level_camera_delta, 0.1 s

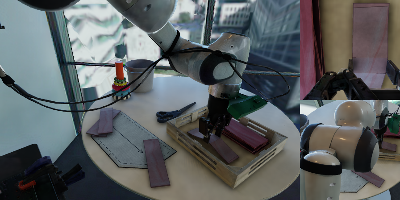R 217 427 512, -3 100 -4, -84 -5 -54, 55. Camera 463, 0 47 88, 100 1 0

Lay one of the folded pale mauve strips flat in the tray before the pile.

R519510507504500497483
